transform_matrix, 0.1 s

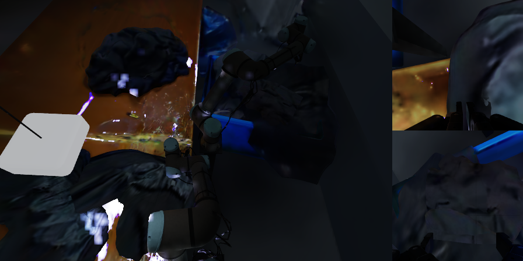R -544 -906 288, -12 9 -99, 83 -53 -15, 87. L 216 -183 65, -2 -8 -100, 20 98 -8, 9. Camera 72 310 1261, 3 -53 -85, -100 -5 0
right matrix: 0.541 0.832 -0.120 -0.544 0.841 -0.535 0.085 -0.906 0.006 -0.147 -0.989 0.288; gripper: 0.087
left matrix: -0.980 0.197 -0.022 0.216 0.198 0.977 -0.080 -0.183 0.005 -0.083 -0.997 0.065; gripper: 0.009

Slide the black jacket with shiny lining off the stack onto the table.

right matrix: 0.542 0.832 -0.120 -0.544 0.841 -0.535 0.085 -0.906 0.006 -0.147 -0.989 0.288; gripper: 0.088
left matrix: -0.988 0.155 -0.018 0.175 0.155 0.985 -0.080 -0.230 0.005 -0.082 -0.997 0.038; gripper: 0.000
